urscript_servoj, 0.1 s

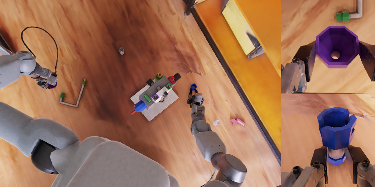R joints -28 65 -66 44 69 26 6, 565 -120 24, 77 39 -50, 46 -89 1, 21. L joints 54 4 35 -85 -12 -7 36, 189 584 162, -2 -8 -100, -99 -15 3, 50. Camera 122 3 1427, 19 10 -98, 46 -89 0
servoj([-0.4915, 1.1362, -1.1501, 0.7737, 1.1967, 0.4540, 0.0973]) # right
rq_move(201) # right
servoj([0.9432, 0.0726, 0.6143, -1.4903, -0.2044, -0.1177, 0.6254]) # left
rq_move(130) # left

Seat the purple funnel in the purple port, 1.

rq_move(255) # right
servoj([0.9272, 0.0876, 0.5983, -1.5348, -0.2343, -0.1293, 0.6534]) # left
rq_move(237) # left
